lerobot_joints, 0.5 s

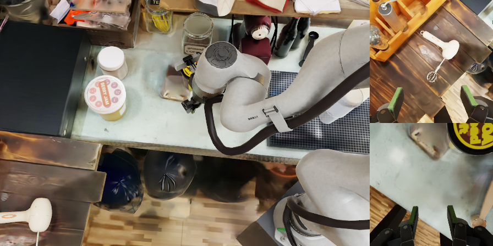R joints -102 22 98 -150 -41 149 41, 454 -294 128, 14 2 -99, -14 -99 -4, 50. L joints 5 -62 5 -159 0 127 11, 354 354 406, 50 0 -87, -1 -100 0, 91. Camera 145 32 1100, 28 -24 -93, -65 -76 0
{"right_j1.pos": -102.4, "right_j2.pos": 22.2, "right_j3.pos": 98.4, "right_j4.pos": -150.2, "right_j5.pos": -41.3, "right_j6.pos": 148.6, "right_j7.pos": 40.5, "right_grip.pos": 55, "left_j1.pos": 4.9, "left_j2.pos": -62.4, "left_j3.pos": 5.3, "left_j4.pos": -159.5, "left_j5.pos": 0.4, "left_j6.pos": 126.8, "left_j7.pos": 10.8, "left_grip.pos": 100}

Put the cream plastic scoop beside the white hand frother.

{"right_j1.pos": -122.6, "right_j2.pos": 24.5, "right_j3.pos": 104.0, "right_j4.pos": -154.2, "right_j5.pos": -48.2, "right_j6.pos": 147.6, "right_j7.pos": 45.2, "right_grip.pos": 55, "left_j1.pos": 4.9, "left_j2.pos": -62.4, "left_j3.pos": 5.3, "left_j4.pos": -159.5, "left_j5.pos": 0.4, "left_j6.pos": 126.8, "left_j7.pos": 10.8, "left_grip.pos": 100}
